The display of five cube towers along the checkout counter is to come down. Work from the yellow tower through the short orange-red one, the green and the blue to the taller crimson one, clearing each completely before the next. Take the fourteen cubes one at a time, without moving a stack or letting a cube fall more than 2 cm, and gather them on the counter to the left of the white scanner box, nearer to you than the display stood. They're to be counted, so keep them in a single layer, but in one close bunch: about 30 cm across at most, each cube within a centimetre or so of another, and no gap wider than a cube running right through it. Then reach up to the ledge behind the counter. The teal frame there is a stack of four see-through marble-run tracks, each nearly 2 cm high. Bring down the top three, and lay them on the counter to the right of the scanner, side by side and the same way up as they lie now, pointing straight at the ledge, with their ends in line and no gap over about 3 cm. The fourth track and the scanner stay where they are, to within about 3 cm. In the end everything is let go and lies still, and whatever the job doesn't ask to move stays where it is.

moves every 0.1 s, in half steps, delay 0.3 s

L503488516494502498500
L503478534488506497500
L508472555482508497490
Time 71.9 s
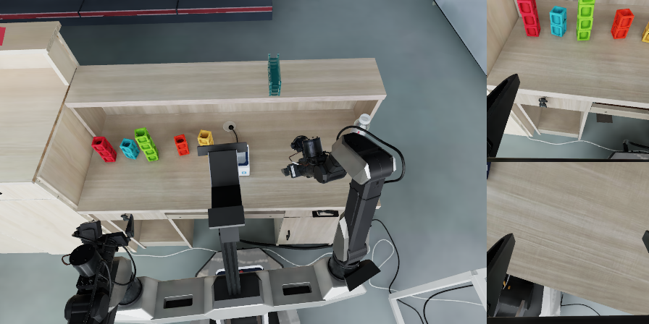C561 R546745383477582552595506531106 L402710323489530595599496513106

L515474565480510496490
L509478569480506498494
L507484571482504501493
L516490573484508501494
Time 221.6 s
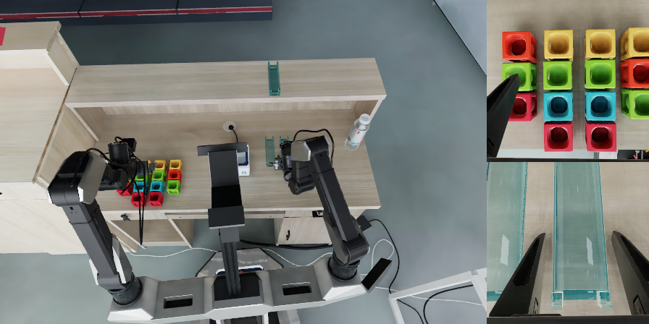C561 R542774414500558582600500500054 L403740386500577564600500500105

R486376519504500502508
R484356531508500503505
R479350536510500505500
R481354537510500505500
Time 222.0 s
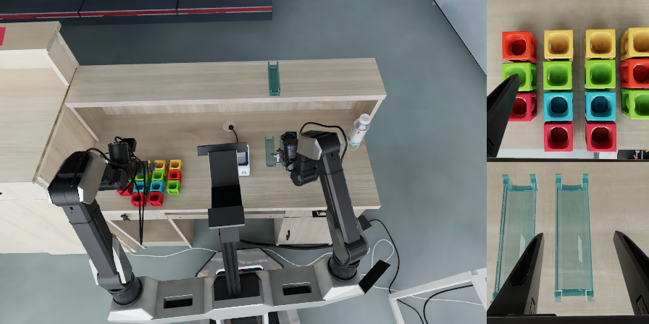C561 R542760415501559581600499500059 L403740386500577564600500500105

R481358535510502505500
R481360537508502505500
R479362538508500505500
R478366544508500503500
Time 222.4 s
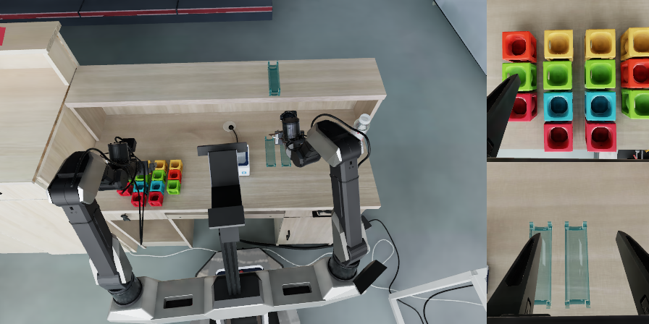C561 R540736421501557582600499500061 L403740386500577564600500500105

R476372548508502503500
R471388562506502502500
R466404574506500502500
R468446572
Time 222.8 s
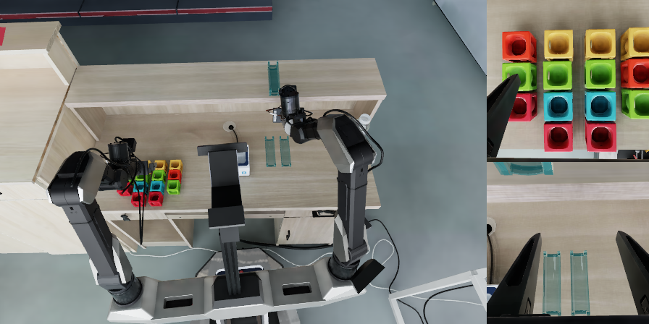C561 R537712429501555584600499499061 L403740386500577564600500500105

R471486558
R476508546
R481508539500502500500
R488502523
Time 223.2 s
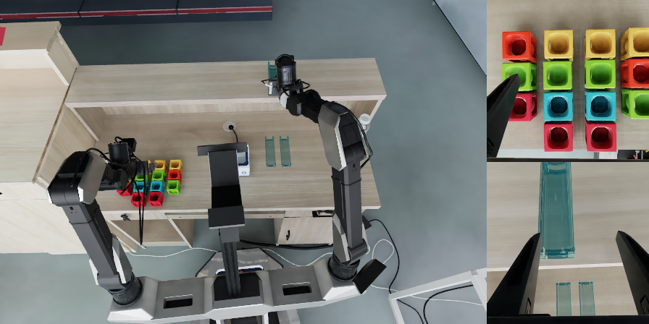C561 R532694442501551586600501498061 L403740386500577564600500500105

R491504517
R491502517
R491502517
R493504515
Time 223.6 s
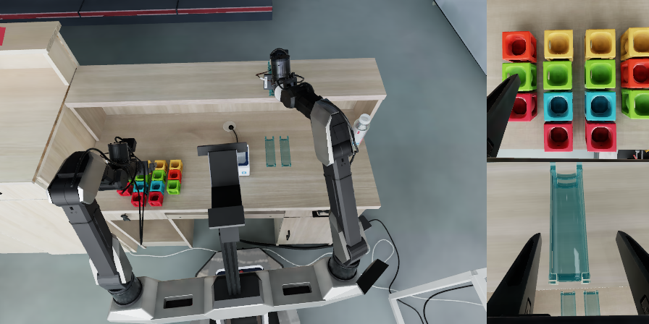C561 R529695448501551586600501498061 L403740386500577564600500500105

R493504515
R495502516
R495504516
R497506510
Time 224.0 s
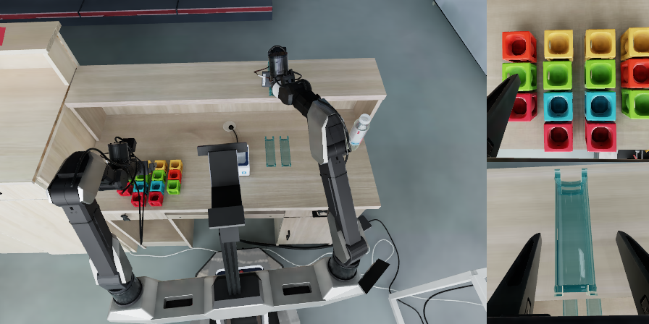C561 R528694452501551586600501498061 L403740386500577564600500500105

R498506504
hold
hold
hold
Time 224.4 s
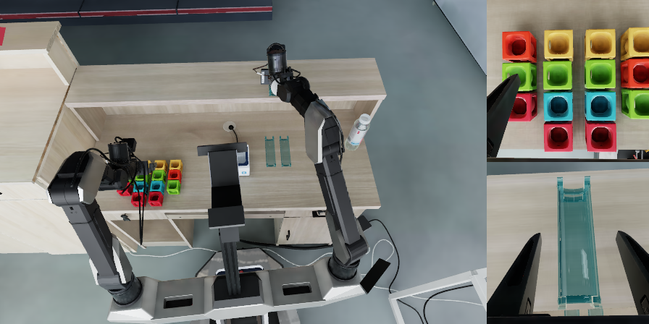C561 R527695454502551586600501498061 L403740386500577564600500500105

R500512494498500500500
R499524490494500502500
R501520492494500502500
R500516498496500500500
R502520502496500500500
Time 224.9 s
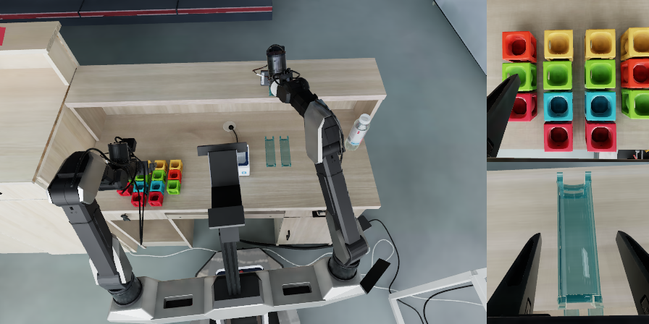C561 R527697453502552585600501498061 L403740386500577564600500500105

R502522502
R502520502496500500500
R500522502
R500518502
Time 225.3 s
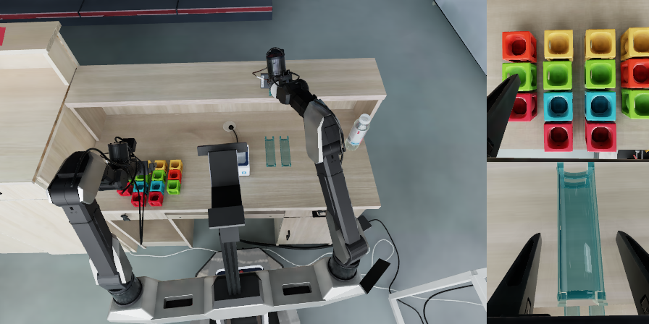C561 R527700453501554584600501498061 L403740386500577564600500500105

R500518502498500502500
R500514502
R502508502498500500467
R500504500498500500467
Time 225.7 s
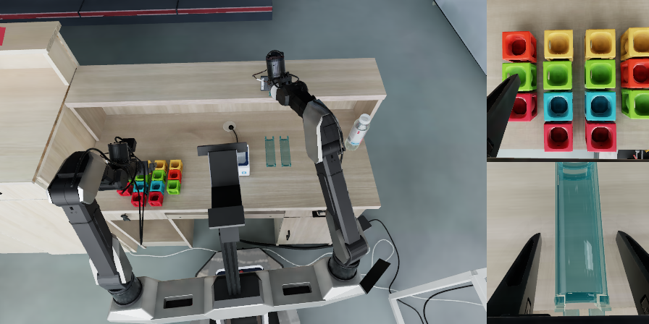C561 R527704453501556583600500499061 L403740386500577564600500500105

R500500500500500500479
R500500500500500500489
R500500500500500500489
R500500500500500500489
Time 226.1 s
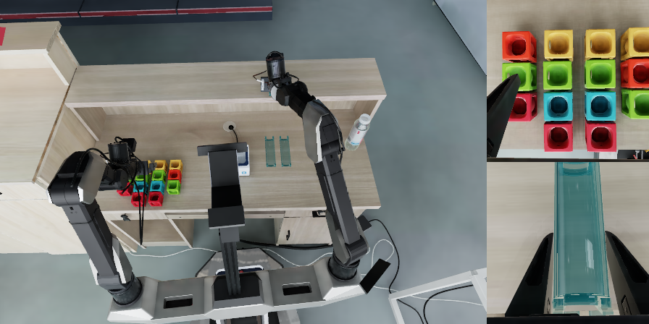C561 R527705453501557582600501499040 L403740386500577564600500500105

R500486500
R500472500
R503456486
R506450472
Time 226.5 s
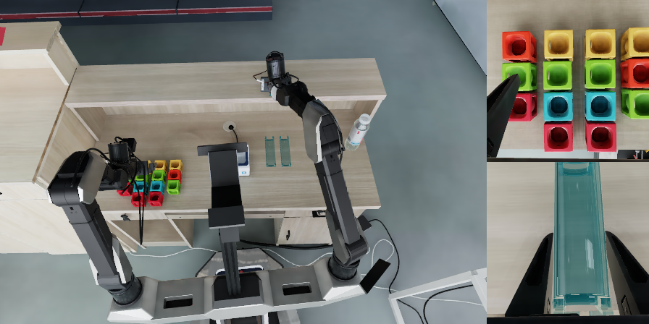C561 R527705453501557582600500499040 L403740386500577564600500500105

R516440443
R520422421
R523432413
R524450418
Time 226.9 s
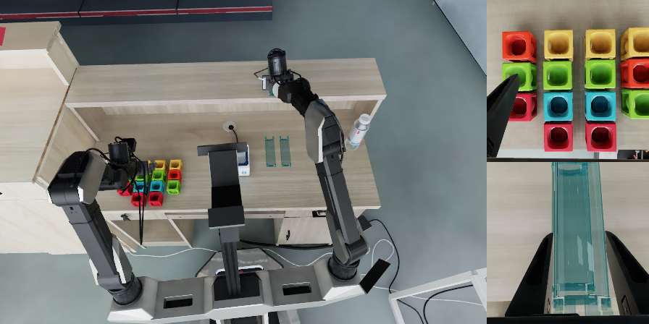C561 R529701450501559581600499499040 L403740386500577564600500500105

R522472423
R520488423
R520498423500498502490
R522504421
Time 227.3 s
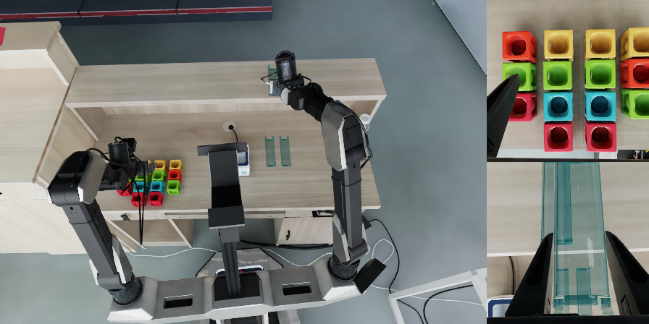C561 R534691435501557582600500499040 L403740386500577564600500500105

R514494449
R516506455
R520524451
R527544440496498500490
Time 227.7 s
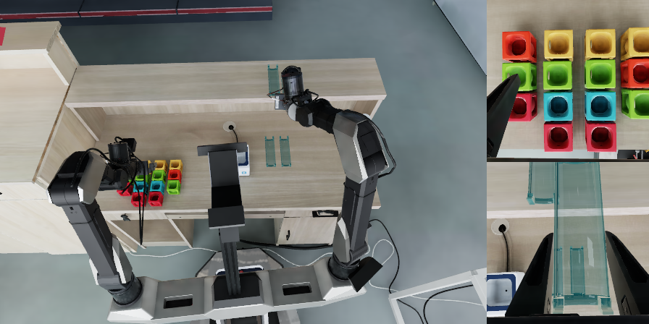C561 R537694422501559581600500499040 L403740386500577564600500500105

R528550454
R527554468
R530564474
R519542481
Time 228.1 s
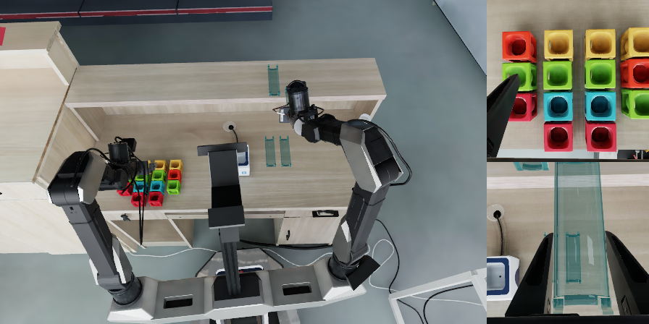C561 R541700413500559581600501500040 L403740386500577564600500500105

R517546491
R516556501
R524578500
R516560497494500496490
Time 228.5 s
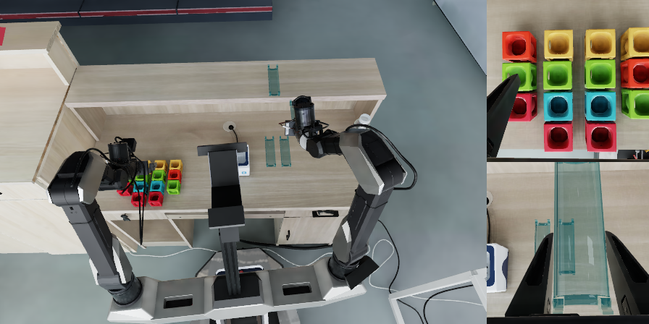C561 R545709409499558582600502500040 L403740386500577564600500500105

R516558501
R515564509
R521576510
R514562503494500498490
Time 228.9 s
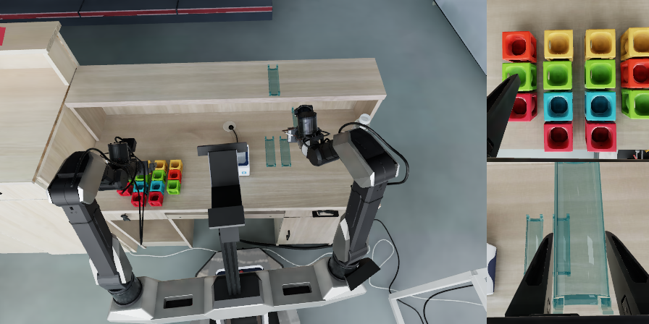C561 R548720409499559581600501500040 L403740386500577564600500500105

R514562503
R513564509
R519578510
R514564501494500498490
